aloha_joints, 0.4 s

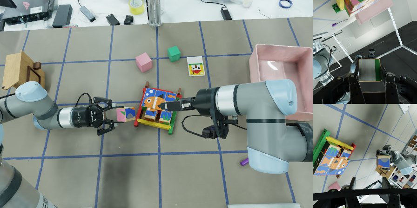R joints 89 -98 134 -147 -41 -189, 422 -44 243, 23 75 -61, -39 65 65, 59. L joints -70 -121 -113 -149 23 50, 422 121 181, -3 -99 15, 88 5 47, 45. Camera 177 -20 801, 41 3 -91, -2 -100 -4
[-1.229, -2.112, -1.973, -2.593, 0.404, 0.868, 0.52, 1.546, -1.705, 2.334, -2.567, -0.708, -3.307, 0.68]

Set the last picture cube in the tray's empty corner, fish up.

[-1.229, -2.112, -1.973, -2.593, 0.404, 0.868, 0.05, 1.767, -1.537, 2.348, -3.024, -0.775, -2.961, 0.68]
